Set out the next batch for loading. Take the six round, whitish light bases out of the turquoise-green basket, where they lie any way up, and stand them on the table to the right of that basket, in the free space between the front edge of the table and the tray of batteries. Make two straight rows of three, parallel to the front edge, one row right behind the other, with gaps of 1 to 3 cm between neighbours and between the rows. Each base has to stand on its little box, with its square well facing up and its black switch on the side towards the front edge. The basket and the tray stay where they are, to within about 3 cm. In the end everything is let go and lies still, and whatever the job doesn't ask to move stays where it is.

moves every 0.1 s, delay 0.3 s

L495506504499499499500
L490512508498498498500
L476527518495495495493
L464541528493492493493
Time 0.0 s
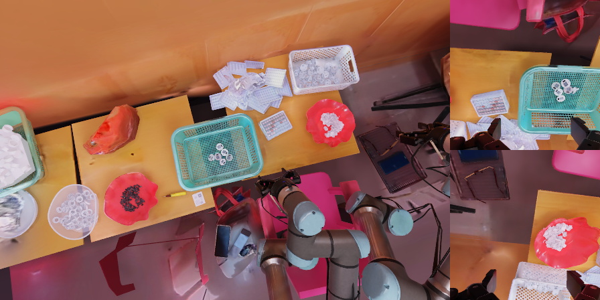C581 R670735307484588545406500467087 L539736266484588544405498470088

L451556537490489491486
L442566544488487490486
L435573548487485489483
L432576551486485489487
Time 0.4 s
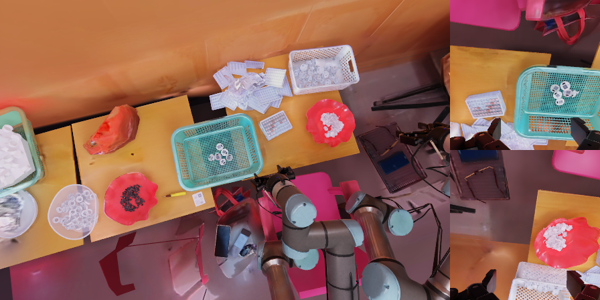C581 R670735307484588545406500467087 L534741269485590540406500466086

L430579552486484489484
L429580553486484489487
L429580553485483490484
L429581553485483490487
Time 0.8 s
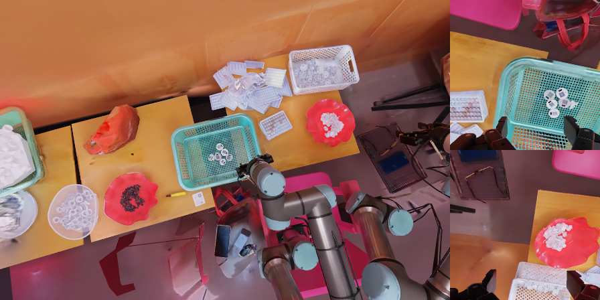C581 R670735307484588545406500467087 L522755279489595530410503457073

L432577551485483491485
L435574548486484492488
L447561539488487494490
L458549531490490495493
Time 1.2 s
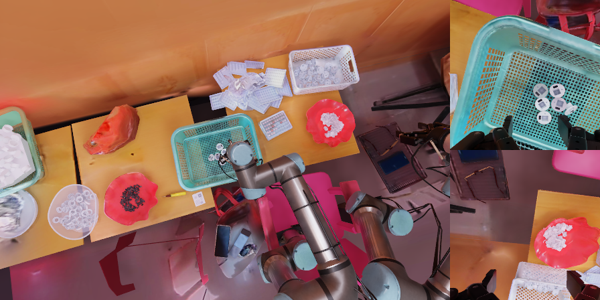C581 R670735307484588545406500467087 L503777294495599515418504443059

L472533520494493497495
L483520512496496498500
L490511507498498499500
L495505504
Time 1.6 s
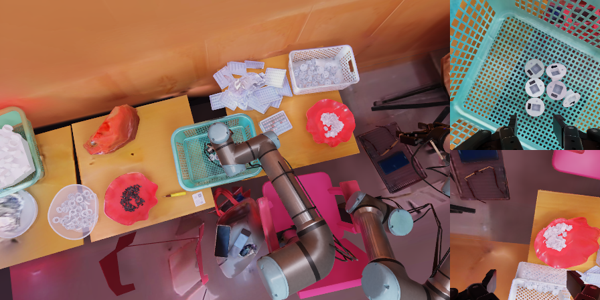C581 R670735307484588545406500467087 L490792304499600504425502434049

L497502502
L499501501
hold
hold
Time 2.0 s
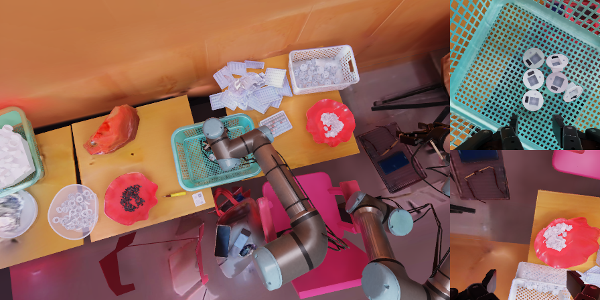C581 R670735307484588545406500467087 L487796306500600502427501432047

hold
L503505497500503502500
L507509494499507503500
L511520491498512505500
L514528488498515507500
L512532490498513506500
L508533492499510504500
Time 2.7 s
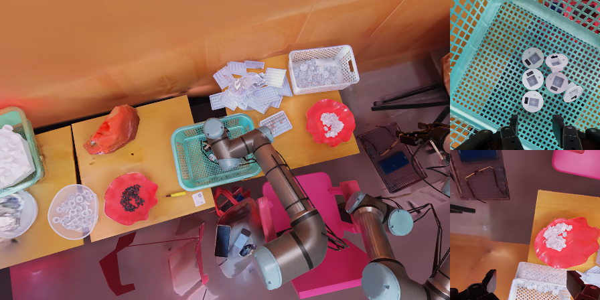C581 R670735307484588545406500467087 L487796306500600501426501433047

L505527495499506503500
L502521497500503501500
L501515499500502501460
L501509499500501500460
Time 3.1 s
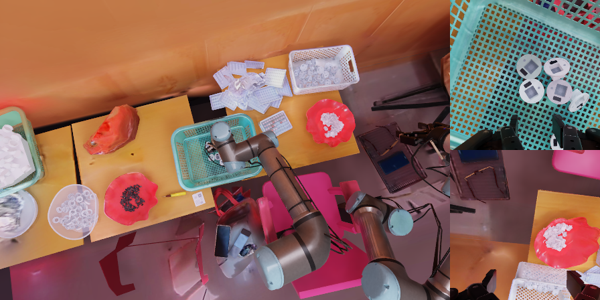C581 R670735307484588545406500467087 L490803303495600500419496441047

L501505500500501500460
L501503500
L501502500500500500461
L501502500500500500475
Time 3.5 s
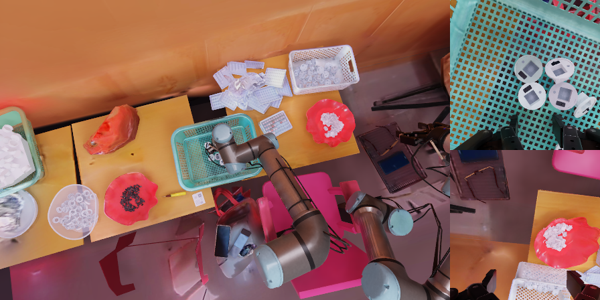C581 R670735307484588545406500467087 L490808303494600500418495443047

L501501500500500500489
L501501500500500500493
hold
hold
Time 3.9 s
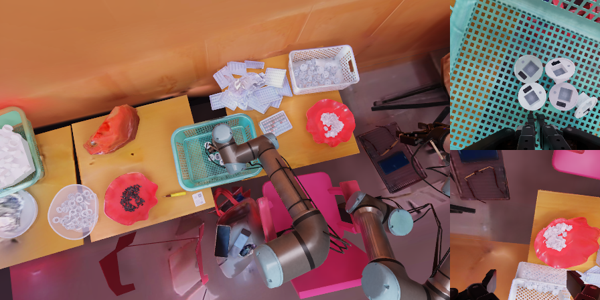C581 R670735307484588545406500467087 L490808303494600500418495443005

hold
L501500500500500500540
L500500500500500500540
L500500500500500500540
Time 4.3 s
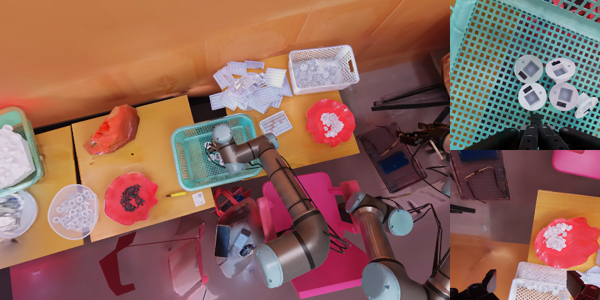C581 R670735307484588545406500467087 L490808303494600500418495443000

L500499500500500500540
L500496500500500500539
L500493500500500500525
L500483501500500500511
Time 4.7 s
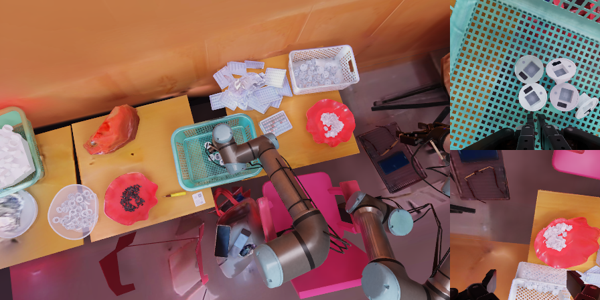C581 R670735307484588545406500467087 L491808303494600500418495443015

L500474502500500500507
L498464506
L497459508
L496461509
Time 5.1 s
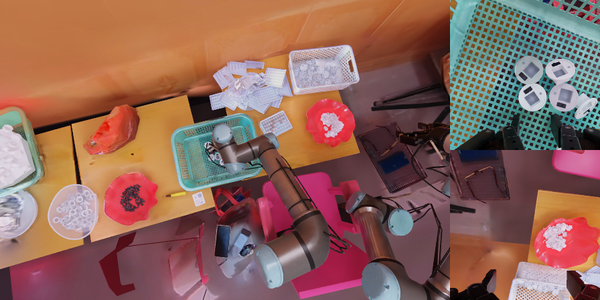C581 R670735307484588545406500467087 L491808303494600500418495443044

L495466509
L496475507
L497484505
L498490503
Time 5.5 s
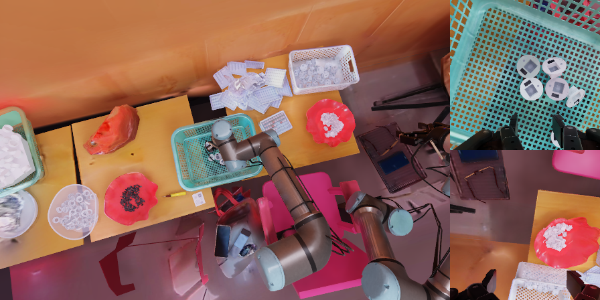C581 R670735307484588545406500467087 L490799304494600500418495443048

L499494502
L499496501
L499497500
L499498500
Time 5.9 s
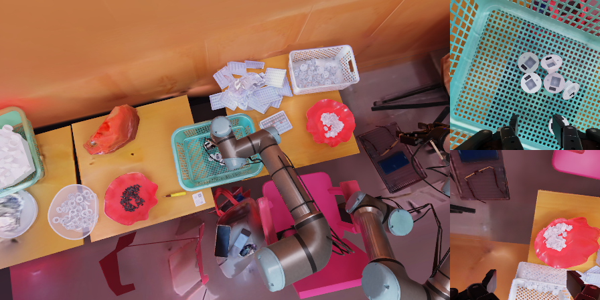C581 R670735307484588545406500467087 L490795306494600500418495443048

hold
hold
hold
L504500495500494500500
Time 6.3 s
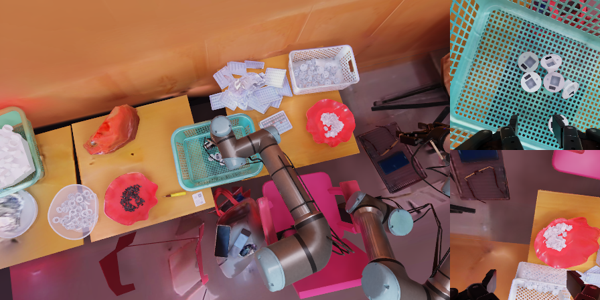C581 R670735307484588545406500467087 L489794306494600500418495443048

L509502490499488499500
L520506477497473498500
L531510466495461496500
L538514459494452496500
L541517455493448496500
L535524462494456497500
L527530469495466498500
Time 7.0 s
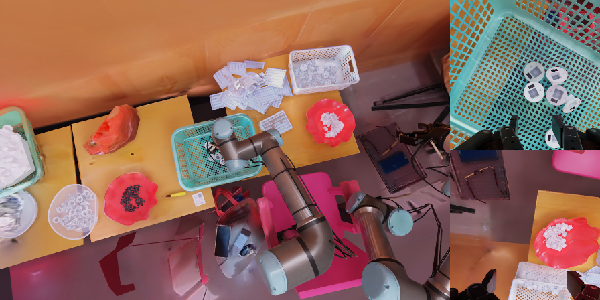C581 R670735307484588545406500467087 L492794302495600498426495433048

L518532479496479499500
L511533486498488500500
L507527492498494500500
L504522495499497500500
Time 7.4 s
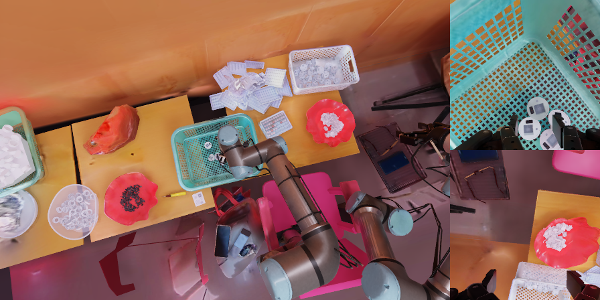C581 R670735307484588545406500467087 L501800292501600491461492408048

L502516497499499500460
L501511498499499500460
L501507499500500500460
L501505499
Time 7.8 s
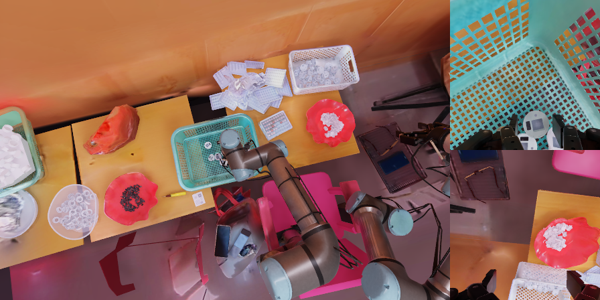C581 R670735307484588545406500467087 L503806289501600490468491406048

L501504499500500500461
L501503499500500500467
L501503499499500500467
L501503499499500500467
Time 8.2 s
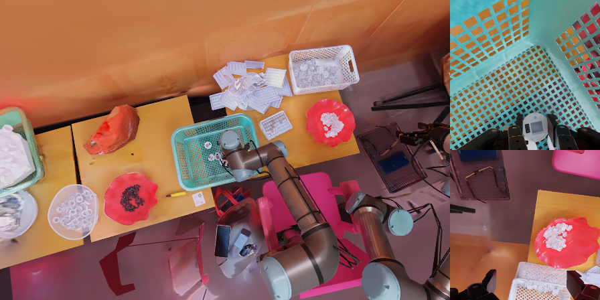C581 R670735307484588545406500467087 L503807289501600490468491406034

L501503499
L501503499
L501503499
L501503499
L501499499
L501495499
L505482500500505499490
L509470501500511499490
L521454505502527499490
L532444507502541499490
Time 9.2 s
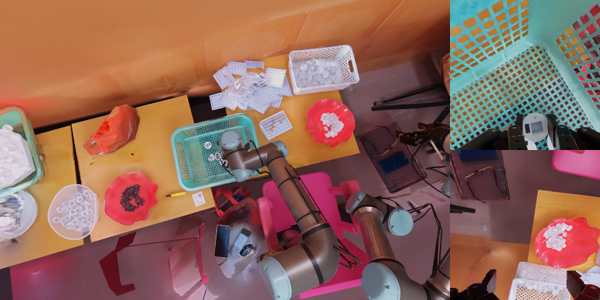C581 R670735307484588545406500467087 L503807289501599490468491406034

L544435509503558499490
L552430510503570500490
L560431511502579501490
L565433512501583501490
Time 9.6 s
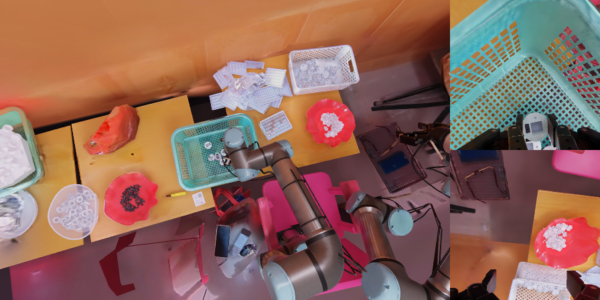C581 R670735307484588545406500467087 L507798290500600491451492413034

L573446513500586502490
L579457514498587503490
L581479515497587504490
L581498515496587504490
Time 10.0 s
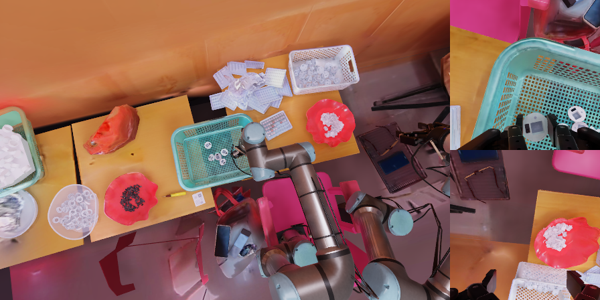C581 R670735307484588545406500467087 L521781293495600494409493459034

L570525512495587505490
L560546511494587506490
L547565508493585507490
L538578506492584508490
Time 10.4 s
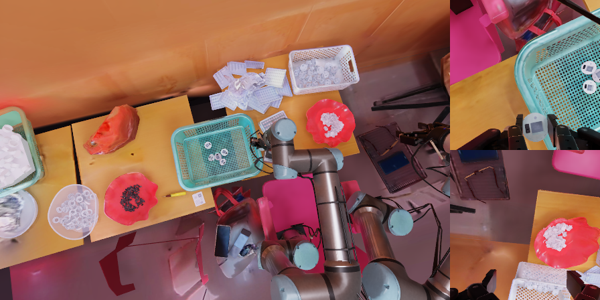C581 R670735307484588545406500467087 L537774296490600498403491521034

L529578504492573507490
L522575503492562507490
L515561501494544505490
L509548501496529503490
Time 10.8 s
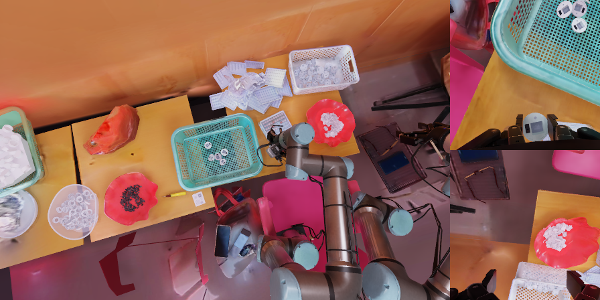C581 R670735307484588545406500467087 L552787299485599502449490585034

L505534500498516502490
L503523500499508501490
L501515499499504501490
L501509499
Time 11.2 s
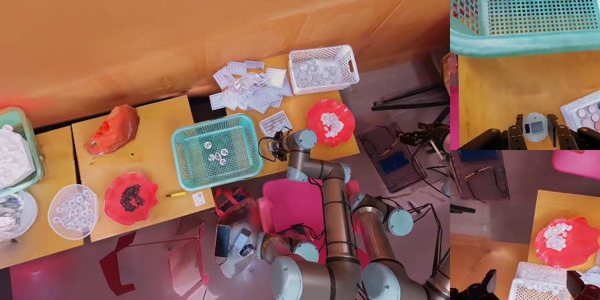C581 R670735307484588545406500467087 L556802299482598505488493599034

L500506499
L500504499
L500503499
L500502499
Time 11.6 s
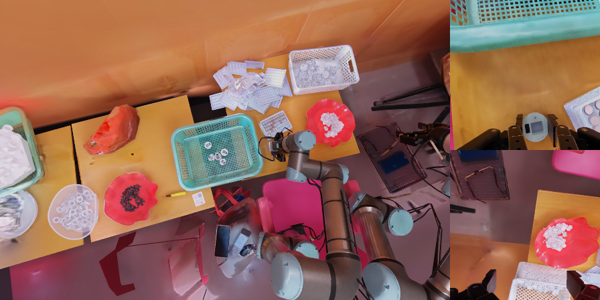C581 R670735307484588545406500467087 L557806299481598505493494600034

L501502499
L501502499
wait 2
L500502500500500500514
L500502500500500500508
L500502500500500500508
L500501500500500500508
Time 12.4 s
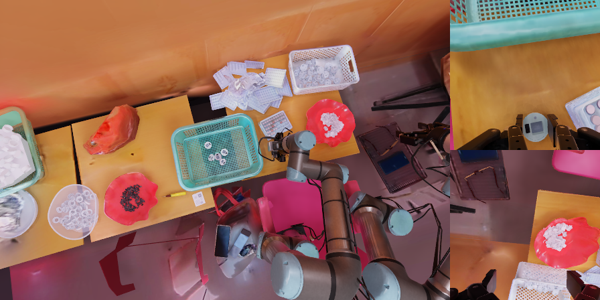C581 R670735307484588545406500467087 L557807299481598505494494600034

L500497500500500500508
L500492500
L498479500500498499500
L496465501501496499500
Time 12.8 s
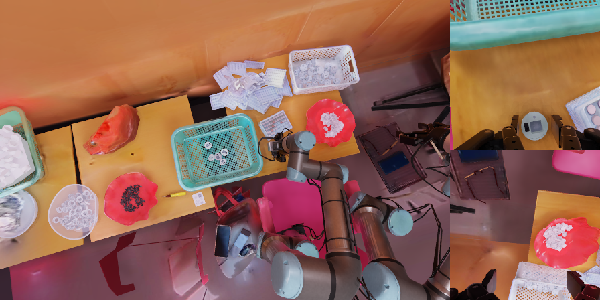C581 R670735307484588545406500467087 L557807299481598505494494600045

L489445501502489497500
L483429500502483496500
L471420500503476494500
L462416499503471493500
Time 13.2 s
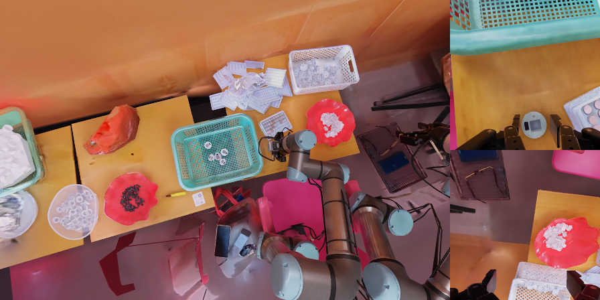C581 R670735307484588545406500467087 L557805299481598504493494600041

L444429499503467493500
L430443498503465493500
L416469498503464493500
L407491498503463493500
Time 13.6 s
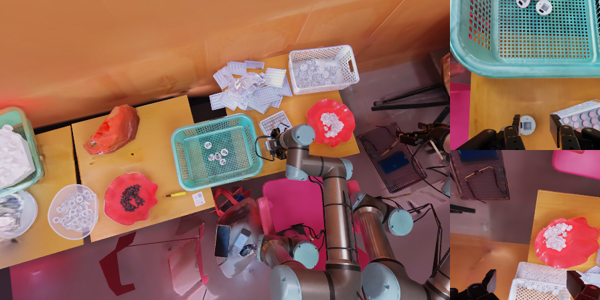C581 R670735307484588545406500467087 L551786299485599503475493597041

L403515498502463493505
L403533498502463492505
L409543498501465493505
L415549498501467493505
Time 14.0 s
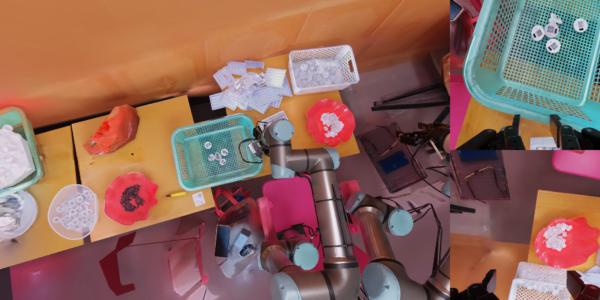C581 R670735307484588545406500467087 L532777299490599502447493585041

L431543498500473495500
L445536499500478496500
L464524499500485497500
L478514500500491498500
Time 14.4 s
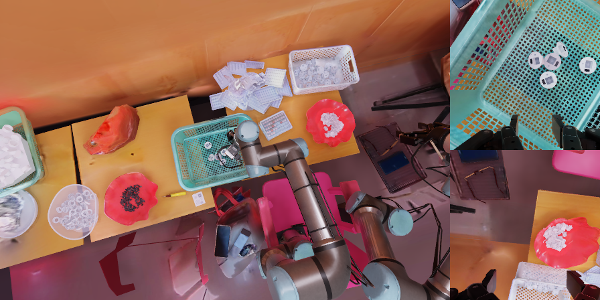C581 R670735307484588545406500467087 L512785299495600500427496568047

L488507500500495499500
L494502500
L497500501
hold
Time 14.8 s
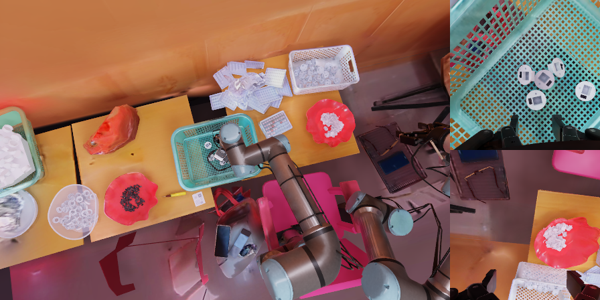C581 R670735307484588545406500467087 L500793299498600499416498554047

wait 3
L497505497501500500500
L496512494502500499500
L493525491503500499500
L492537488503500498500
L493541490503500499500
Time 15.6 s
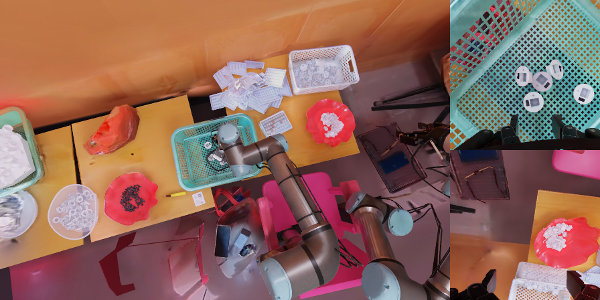C581 R670735307484588545406500467087 L499794299498600499415499553047

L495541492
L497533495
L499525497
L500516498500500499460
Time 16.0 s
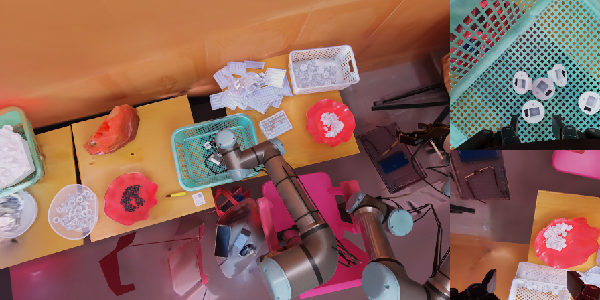C581 R670735307484588545406500467087 L497801297499600502415498552047

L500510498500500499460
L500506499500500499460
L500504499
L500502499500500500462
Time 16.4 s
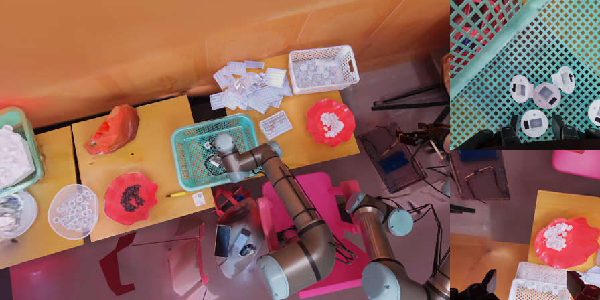C581 R670735307484588545406500467087 L496808296499600503415498552047

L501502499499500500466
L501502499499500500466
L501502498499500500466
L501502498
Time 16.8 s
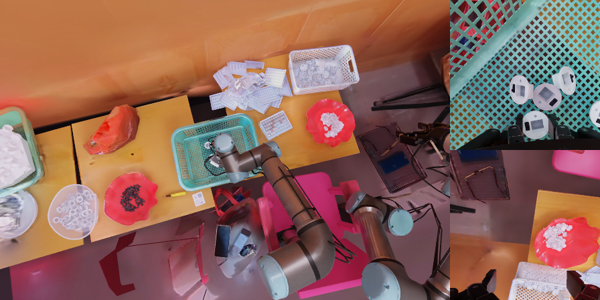C581 R670735307484588545406500467087 L496808296500600503415498552034

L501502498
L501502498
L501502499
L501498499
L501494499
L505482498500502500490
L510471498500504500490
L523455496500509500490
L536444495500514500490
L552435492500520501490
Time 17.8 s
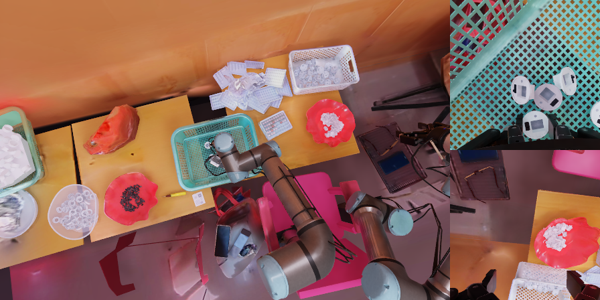C581 R670735307484588545406500467087 L496807296500600502415499552034

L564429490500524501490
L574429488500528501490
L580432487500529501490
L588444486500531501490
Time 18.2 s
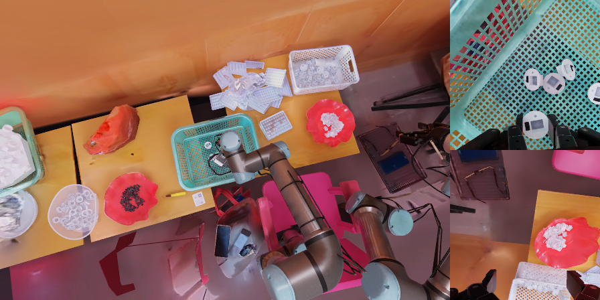C581 R670735307484588545406500467087 L504795295500600502421499561034

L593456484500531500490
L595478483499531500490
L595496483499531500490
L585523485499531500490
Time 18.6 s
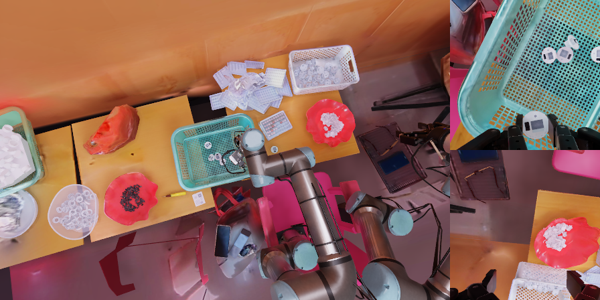C581 R670735307484588545406500467087 L520780293500600503435498576034

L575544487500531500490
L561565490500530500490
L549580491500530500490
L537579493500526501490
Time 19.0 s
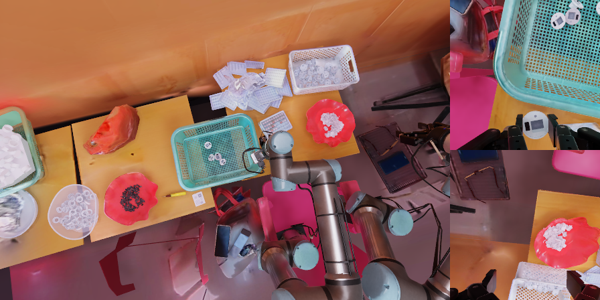C581 R670735307484588545406500467087 L545776289501600502459499591034

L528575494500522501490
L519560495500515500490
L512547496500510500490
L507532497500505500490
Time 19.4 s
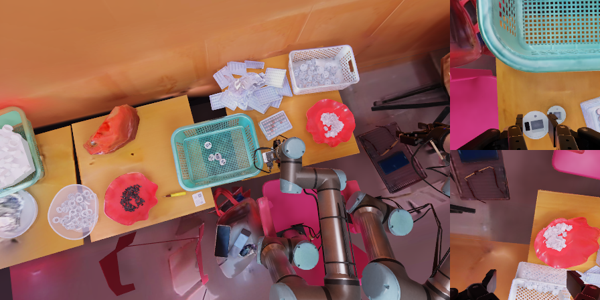C581 R670735307484588545406500467087 L558793287501600502482498598034

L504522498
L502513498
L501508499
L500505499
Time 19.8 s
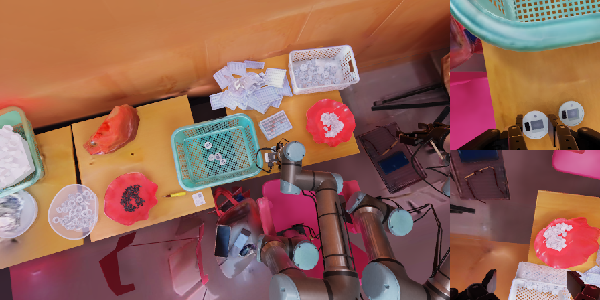C581 R670735307484588545406500467087 L561805286501600502492498600034

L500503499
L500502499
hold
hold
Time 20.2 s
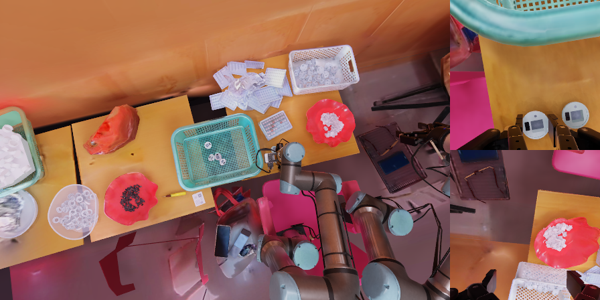C581 R670735307484588545406500467087 L561808286501600502492498600034

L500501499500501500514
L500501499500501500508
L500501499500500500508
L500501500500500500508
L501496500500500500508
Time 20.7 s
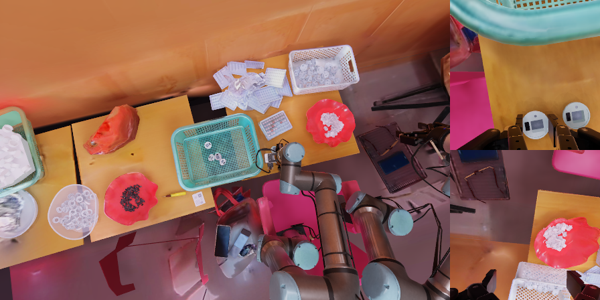C581 R670735307484588545406500467087 L561808286501600502493498600034

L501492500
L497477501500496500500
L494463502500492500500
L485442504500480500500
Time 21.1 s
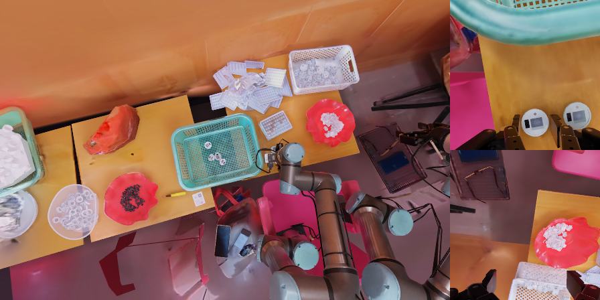C581 R670735307484588545406500467087 L561808285501600502493498600041

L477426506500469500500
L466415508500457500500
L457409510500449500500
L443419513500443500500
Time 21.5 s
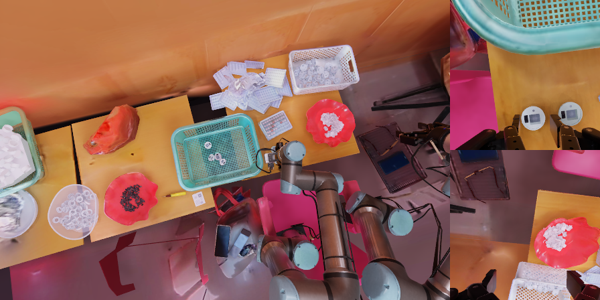C581 R670735307484588545406500467087 L560801286501600501486499599041

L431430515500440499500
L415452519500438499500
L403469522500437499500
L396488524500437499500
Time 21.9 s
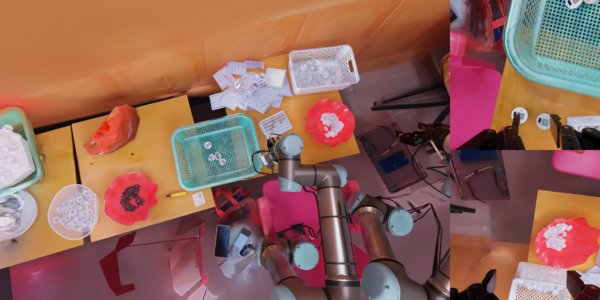C581 R670735307484588545406500467087 L551781289500600502449499586041

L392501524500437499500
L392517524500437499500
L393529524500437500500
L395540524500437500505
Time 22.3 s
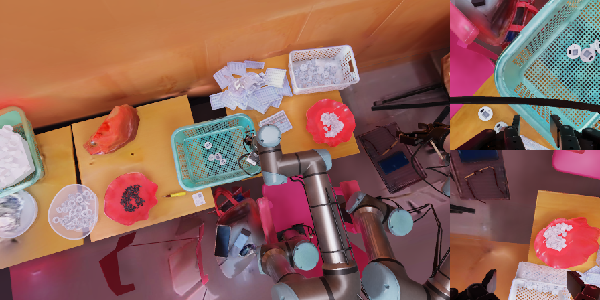C581 R670735307484588545406500467087 L529772294500600501413499549041

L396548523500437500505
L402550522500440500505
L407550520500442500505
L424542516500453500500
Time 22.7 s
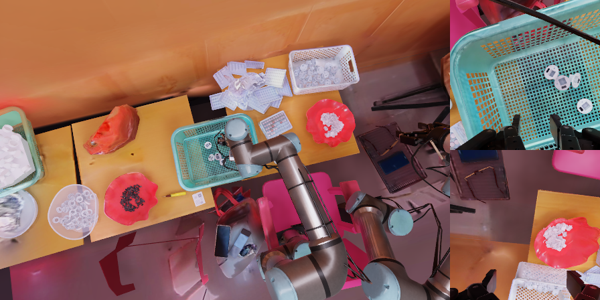C581 R670735307484588545406500467087 L504778300500600501400500498041

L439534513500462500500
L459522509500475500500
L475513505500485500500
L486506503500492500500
